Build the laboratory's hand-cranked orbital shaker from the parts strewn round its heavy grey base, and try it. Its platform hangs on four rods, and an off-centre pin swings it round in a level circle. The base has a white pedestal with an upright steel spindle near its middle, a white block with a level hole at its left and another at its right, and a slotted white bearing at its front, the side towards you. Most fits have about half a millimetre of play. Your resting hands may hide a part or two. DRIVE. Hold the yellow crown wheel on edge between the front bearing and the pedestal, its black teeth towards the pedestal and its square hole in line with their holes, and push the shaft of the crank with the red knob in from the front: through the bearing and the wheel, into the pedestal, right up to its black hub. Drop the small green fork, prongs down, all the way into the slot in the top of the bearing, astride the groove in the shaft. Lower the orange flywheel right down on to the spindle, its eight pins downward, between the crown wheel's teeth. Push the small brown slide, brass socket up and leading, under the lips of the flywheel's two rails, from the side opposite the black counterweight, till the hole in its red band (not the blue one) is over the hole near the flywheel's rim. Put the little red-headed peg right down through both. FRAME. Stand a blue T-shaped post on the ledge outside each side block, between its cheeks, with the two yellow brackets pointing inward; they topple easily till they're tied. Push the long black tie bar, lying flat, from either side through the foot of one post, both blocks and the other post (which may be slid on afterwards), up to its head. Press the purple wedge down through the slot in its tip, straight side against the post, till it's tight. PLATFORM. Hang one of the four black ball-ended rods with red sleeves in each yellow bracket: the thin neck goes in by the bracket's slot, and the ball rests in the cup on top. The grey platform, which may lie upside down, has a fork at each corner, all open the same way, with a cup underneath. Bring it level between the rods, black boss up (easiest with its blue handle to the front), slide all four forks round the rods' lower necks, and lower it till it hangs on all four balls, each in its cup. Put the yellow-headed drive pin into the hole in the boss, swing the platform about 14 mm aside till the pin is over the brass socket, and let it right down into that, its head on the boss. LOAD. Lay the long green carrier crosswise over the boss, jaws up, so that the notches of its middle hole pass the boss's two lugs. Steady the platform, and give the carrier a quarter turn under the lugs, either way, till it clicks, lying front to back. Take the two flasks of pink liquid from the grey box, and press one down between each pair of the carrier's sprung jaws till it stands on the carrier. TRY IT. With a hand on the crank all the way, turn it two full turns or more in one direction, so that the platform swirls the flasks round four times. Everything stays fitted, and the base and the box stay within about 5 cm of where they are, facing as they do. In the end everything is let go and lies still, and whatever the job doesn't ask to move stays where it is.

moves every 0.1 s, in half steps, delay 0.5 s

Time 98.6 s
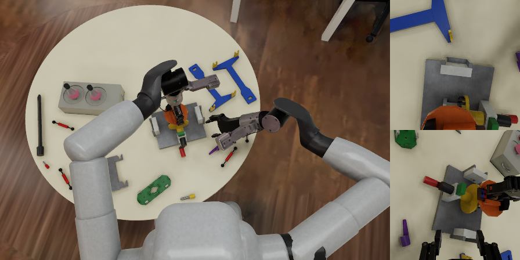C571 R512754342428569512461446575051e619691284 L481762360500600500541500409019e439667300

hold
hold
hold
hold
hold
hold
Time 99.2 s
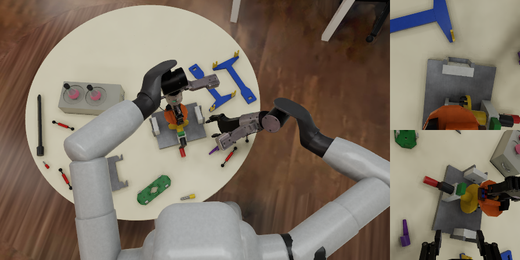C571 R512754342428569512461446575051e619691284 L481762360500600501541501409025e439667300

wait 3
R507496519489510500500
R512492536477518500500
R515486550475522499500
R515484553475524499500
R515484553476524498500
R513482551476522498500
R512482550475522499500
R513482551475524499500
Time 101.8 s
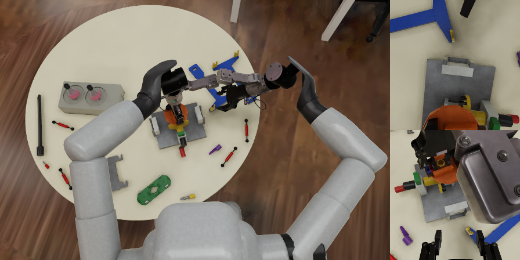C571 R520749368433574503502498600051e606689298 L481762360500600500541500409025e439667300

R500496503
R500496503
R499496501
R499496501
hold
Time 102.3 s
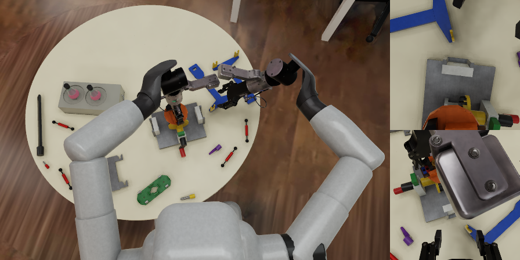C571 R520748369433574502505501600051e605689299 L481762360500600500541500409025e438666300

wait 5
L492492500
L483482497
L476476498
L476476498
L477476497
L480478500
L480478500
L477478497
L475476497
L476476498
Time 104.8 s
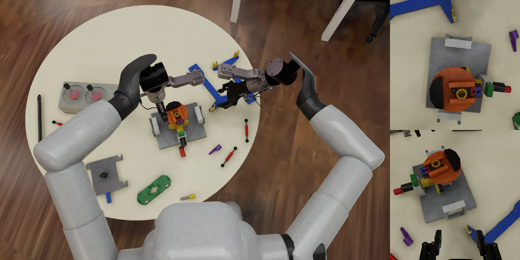C571 R520748369433574502505501600051e605689299 L468748356500600500541500409025e428656293

hold
hold
hold
hold
L497500503e497502500
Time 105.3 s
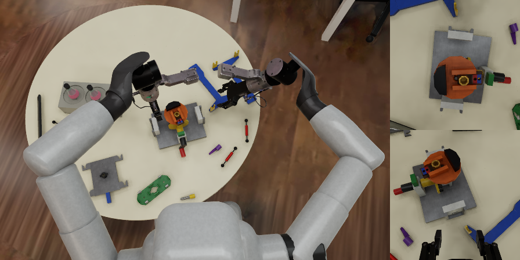C571 R520748369433574502505501600051e605689299 L464744355500600500541500409025e425653291

L491500511504502499500e492504500
L483502522509506497500e484506498
L474502533511512497500e477510497
L468504539513514496500e473514495
L459504547516516493500e466518494
L448504553518520496500e461520491
L438504554520522498500e455524488
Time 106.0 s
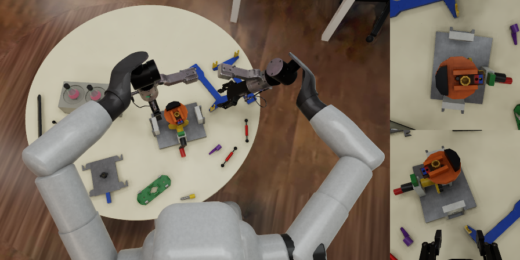C571 R520748369433574502505501600051e605689299 L463744357500600502540502408025e423654291

L431506550521522496500e452526485
L421508548521524499500e448528481
L411510541521526502500e448530478
L406514532518528502500e447532473
L396518519515528505500e445534469
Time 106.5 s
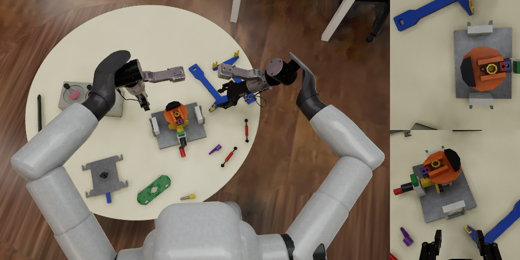C571 R520748369433574502505501600051e605689299 L452745369504599516525514404025e416658289

L391522508513530507500e447536465
L388528494511530509500e447536462
L382534478508530511500e447534457
L379540461504530513500e451534452
L381544448500528511500e456534451
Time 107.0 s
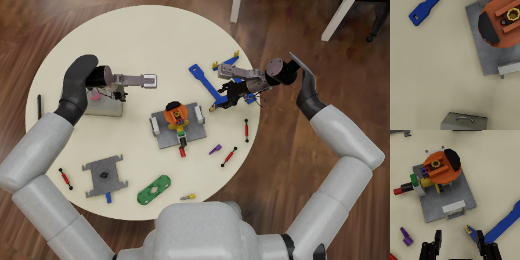C571 R520748369433574502505501600051e605689299 L428747380509594533497533406025e402666283

L381546434496528513500e459532451
L383548418491528514500e461530448
L387550406487526512500e466528447
L393550397484524510500e470524448
L399546392483520508500e474522450
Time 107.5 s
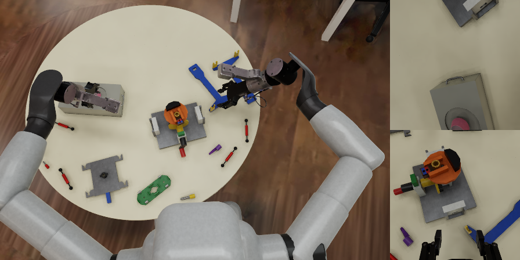C571 R520748369433574502505501600051e605689299 L402755374509593536468537413025e390674274

L406542388481518510500e478520451
L416536389480518508500e481516454
L427530392480516505500e485514459
L438524401482512504500e488512464
L449520413483510502500e491510467
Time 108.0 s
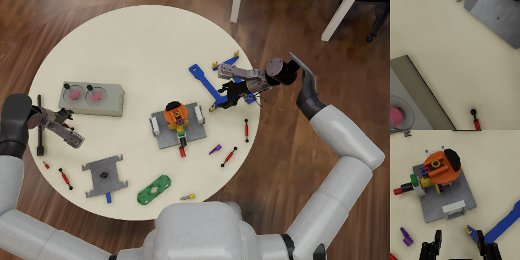C571 R520748369433574502505501600051e605689299 L370768349505597522442521422025e381681260

L460514430487508501500e493508476
L473510449490504501500e496504482
L484506469494502500500e497502489
L495504486e499502496
L499502496
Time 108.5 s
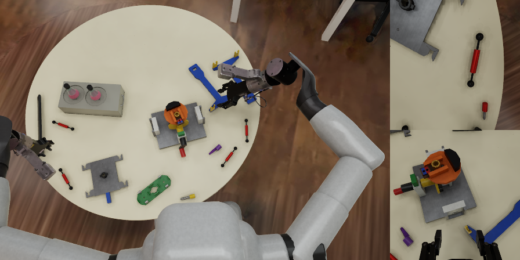C571 R520748369433574502505501600051e605689299 L354775325501600506431505428025e378684251

hold
hold
hold
L501520501e503506509
L500568503500498500500e507520527
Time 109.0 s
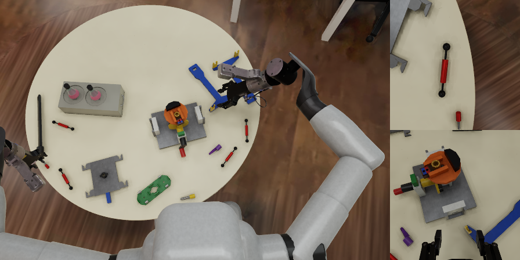C571 R520748369433574502505501600051e605689299 L348777316500600500429500430025e377686248

L500608500e511534540
L503598492e511532534
L503550492e507518516
L499514496
hold
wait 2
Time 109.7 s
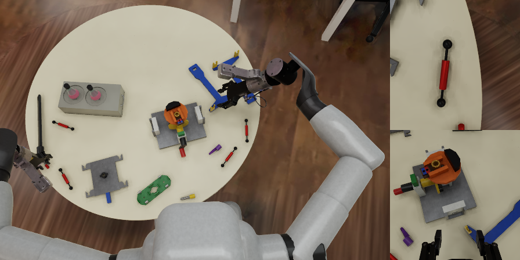C571 R520748369433574502505501600051e605689299 L349793316501600501429501429025e378689252

L501500501500502500476
L501500501500502500476
L503500500500500500487
L503500500500500500492
L501500501500500500492
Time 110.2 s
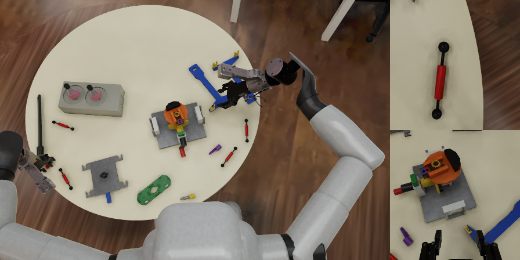C571 R520748369433574502505501600051e605689299 L348794316500600500429500429025e379691254

L500500500500500500492
L500488500
L500476500
L501468501
L503468503
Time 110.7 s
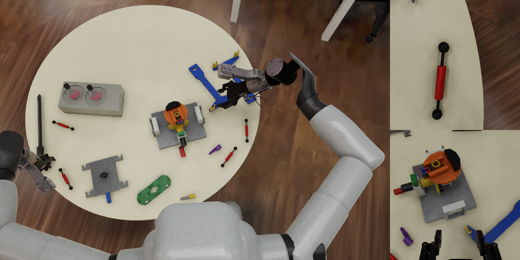C571 R520748369433574502505501600051e605689299 L348794316500600500429500430010e379691253

L503468503
L501468504
L500466503
L500466503
L501480501
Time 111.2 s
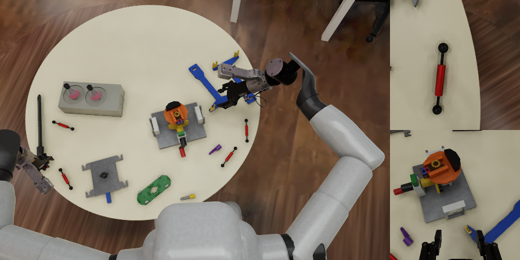C571 R520748369433574502505501600051e605689299 L348790315500600499429499430010e378690252

L503492503
hold
hold
hold
L510500507503500497492e500500500
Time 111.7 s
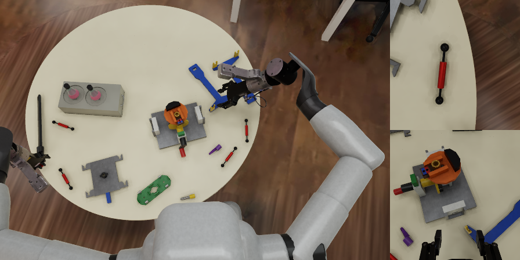C571 R520748369433574502505501600051e605689299 L348783315500600499429499430010e377687249

L541508522507502490492e500502503
L583516543512502478491e503506509
L628520561516504468492e504510516
L667518573521504458492e505512520
L704510576524504447492e508514523
L729498574524502438492e509518527
L749478569521498430492e511524529
